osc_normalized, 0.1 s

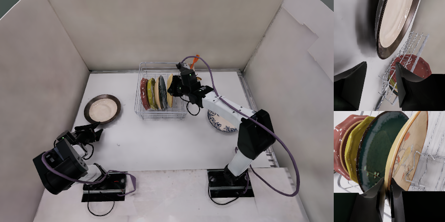R 421 -25 201, 71 48 -51, 32 -87 -38, 8. L 280 381 56, 87 -5 -49, 50 7 87, 47. Camera -105 8 852, 52 -2 -86, -3 -100 0

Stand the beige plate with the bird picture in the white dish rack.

[-0.004, 0.013, -0.031, -0.022, 0.004, 0.008, 1.00, 0.000, 0.000, 0.000, 0.000, 0.000, 0.000, -0.04]
